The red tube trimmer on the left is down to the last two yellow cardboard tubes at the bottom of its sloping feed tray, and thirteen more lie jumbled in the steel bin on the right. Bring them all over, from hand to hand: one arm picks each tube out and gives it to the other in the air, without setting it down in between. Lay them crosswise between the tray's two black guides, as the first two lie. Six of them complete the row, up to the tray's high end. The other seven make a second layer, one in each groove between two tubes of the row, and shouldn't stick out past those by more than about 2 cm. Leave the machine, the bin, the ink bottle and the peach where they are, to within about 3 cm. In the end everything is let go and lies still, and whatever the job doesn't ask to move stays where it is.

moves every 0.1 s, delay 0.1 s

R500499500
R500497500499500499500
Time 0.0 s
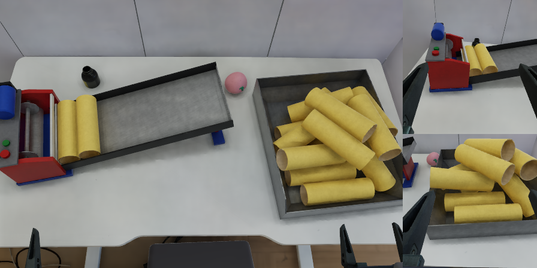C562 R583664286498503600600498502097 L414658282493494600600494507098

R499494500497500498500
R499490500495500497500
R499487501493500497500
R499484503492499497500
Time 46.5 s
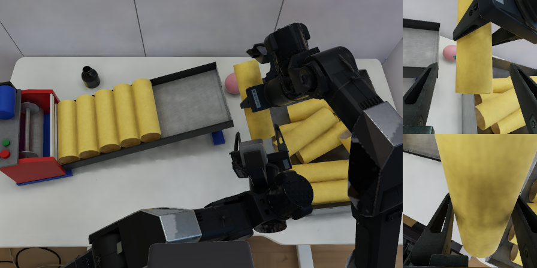C562 R531661354466588532589519541054 L531655334498511599593463505077

R498499499 L503507505503500500500
R498499499 L502507506502500500500
R498499499 L501504505
L499503503
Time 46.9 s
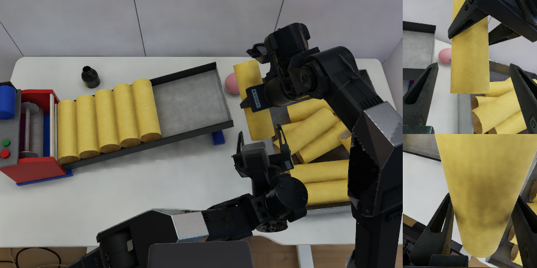C562 R531661354466588532589519541054 L533657335498506600592461504077

L499502502
hold
hold
hold
hold
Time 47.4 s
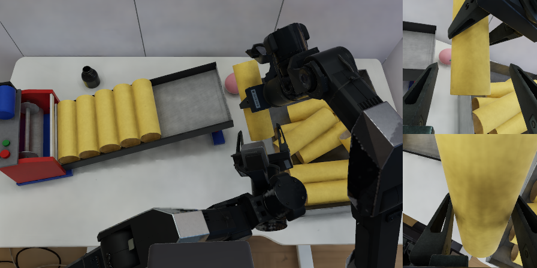C562 R531661354466588532589519541054 L532657335498506600592462504077

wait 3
L501504506
L502508513500500499500
L502511518
L503510519501499499500
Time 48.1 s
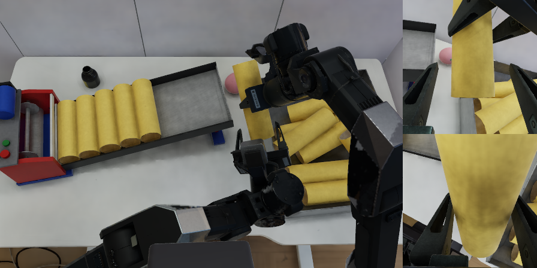C562 R531661354466588532589519541054 L533660338499506600593463504077

L503507518
L504507516
L503504512501500499492
L502502509500500499492
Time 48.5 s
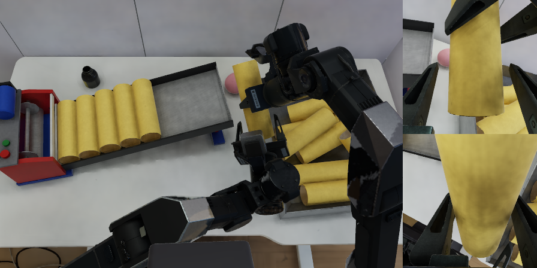C562 R531661354466588532589519541054 L534664346498505600593463504074

L501500504500500499468
L501498502500500499471
L501499500500500499484
L500499500500500499488
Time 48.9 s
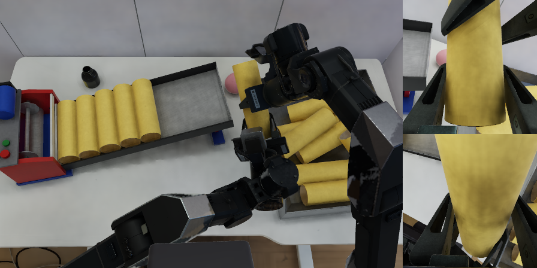C562 R531661354466588532589520541054 L534664347499505600593462503054

L500498500500500499488
L500498500500500500488
R501500500500500500523
R501499500500500500523
R504492497500500500515
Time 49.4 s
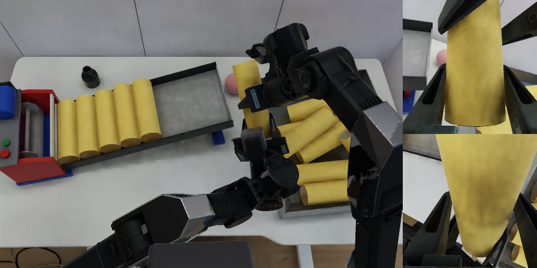C562 R531661354466588532589520541074 L534665347498506600593463504054

R507485494
R513477490
R519474488
R527484487503502498500 L493501503
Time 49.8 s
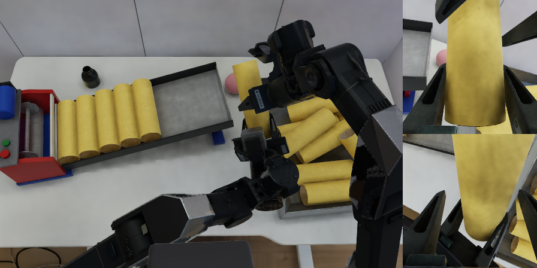C562 R532656350466589530588519543075 L534665347498506600593463503054

R536495489503503496500 L486503505498500500490
R539506488502503494500 L481504507496499502490
R539511490503503493500 L480501508494499503490
R537514489503503493500 L480501507494500503490
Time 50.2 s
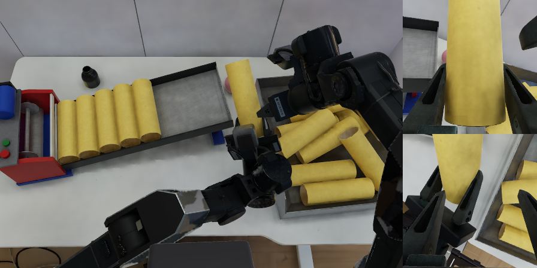C562 R542654345470589534589513544075 L529666349498509600593463505054

R537514489502503493500 L479501507494500504490
R536515490502503493500 L479503507494499503490
R536516491503504493500 L479503507494499503490
R536516490503503494500 L479502507494500503490
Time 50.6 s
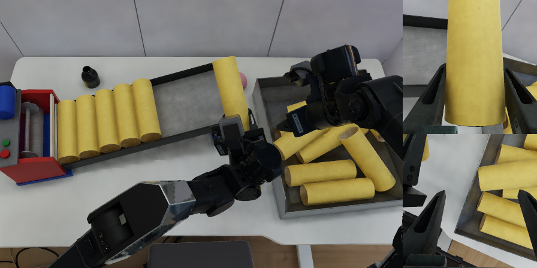C562 R555661341480590539590500544075 L521668352498519598594468509054

R536516489502503494500 L479502507494500503490
R537516489503504493500 L479502507494499503490
R536516489503503493500 L479502507493499503490
R535516489502503493500 L479502507493499503490
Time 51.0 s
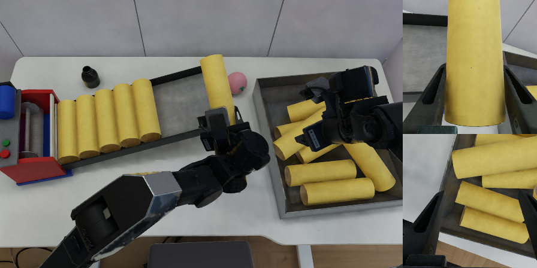C562 R565666338487589543590491544075 L514669354497527596595471511054

R535516489503504494500 L479502507494499503490
R535516489503503494500 L480502507494500503490
R536516488503503493500 L479503507494500503490
R536517488503504493500 L479502507494499503490
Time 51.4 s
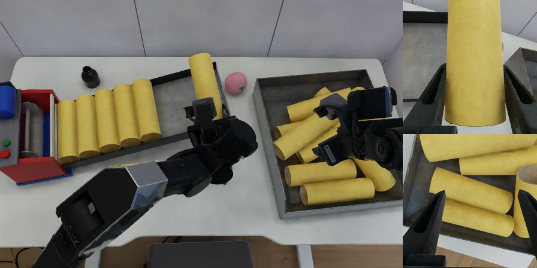C562 R576672334496588548588481543075 L507670356496535594596476513054

R535517487502504493500 L479503507494499503490
R534516487502504494500 L479502507494499503490
R534515488503503494500 L479502507494499503490
R531514489503504493500 L479502507494500503490
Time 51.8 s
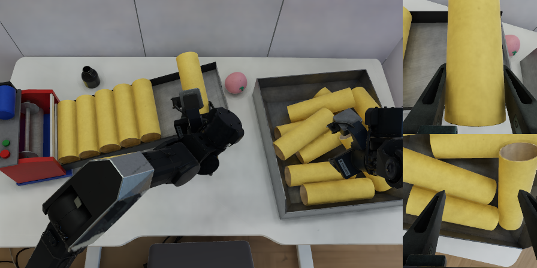C562 R589679331505585552586470541075 L498672359493544589597482516054

R527512489503504493500 L480502507494500503490
R522510491503503494500 L481502506494499503490
R520508492503503494500 L484501505494499503490
R518507494502503493500 L487500504494500503490
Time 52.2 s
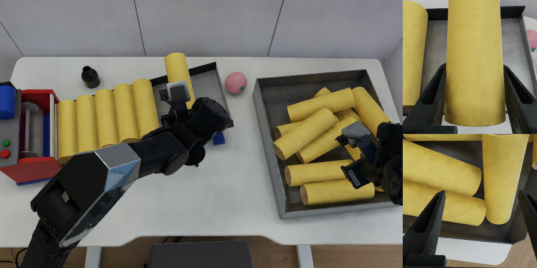C562 R595683328512582556584461539075 L492674361491551585597487518054

R516505494502503493500 L490498504495500502490
R513504495503503493500 L491498504495500503490
R512504495503503493500 L493499503494500503490
R511504495503502494500 L494500503494500503490
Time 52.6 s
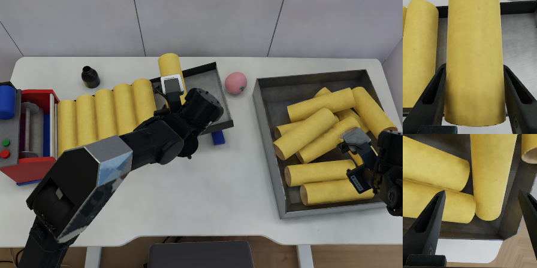C562 R600684327521578559580451535075 L487674362489558581598492519054

R509504495503502494500 L494500503495500502490
R510503495502502495500 L494502503496500502490
R508503496501501497500 L494501503497500502490
R507502497 L496501502
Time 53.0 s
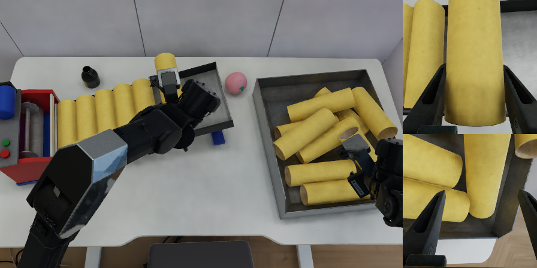C562 R602686327526574562576444533075 L485674363487563576598495520054

R507501497 L498501501
R507501497
R506501498
R506501498
R506500498
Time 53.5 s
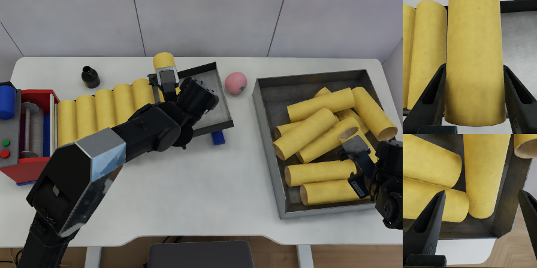C562 R602686326527573562576444533075 L484674363487563576598496520054

R504500499
R502500499
hold
hold
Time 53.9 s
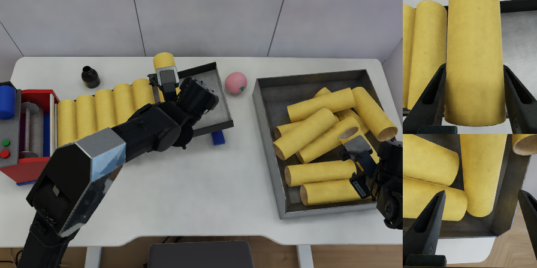C562 R603686326528573562576444532075 L484674363487563576598496520054

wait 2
R498501509 L501510499
R495502519 L501521498
R491504528 L500532497
R487504532 L500536496
R489508531 L501532497
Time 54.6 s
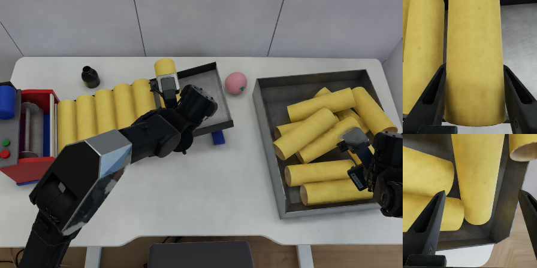C562 R604687332530574560577444530075 L484681363488563577598495520054

R492512530 L502526498
R496516523 L503518498
R499518518 L503513498
R500515513 L503507498500500499514
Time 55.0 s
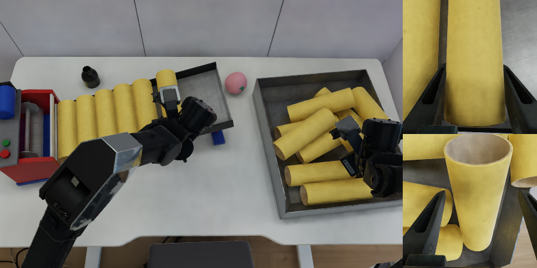C562 R603692341530573561577444530075 L484691363487564576598496520054

R501512510 L502503499500500499507
R499506507500499500466 L502500499
R499502504500500500466
R499500502500500500480 L501491496
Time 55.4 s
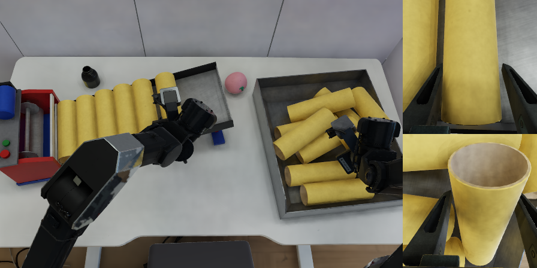C562 R603696344530574561576443532058 L484692363487564576598496520061

R498500502500499500489 L502482493
R498499502501499500489 L504473491
R498499502501499500489 L507465491
R496493504 L513467490503503498517
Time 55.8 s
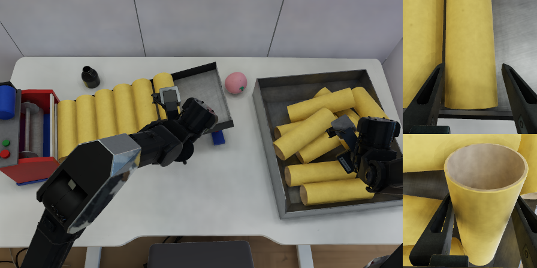C562 R603696344530574561576443531054 L484687360486565575598498520061

R494486506 L518473488504505498517
R489474510501500501490 L521479487503506498509
R485465513501500502490 L522482488503507499500
R485471512 L516487492503505499500
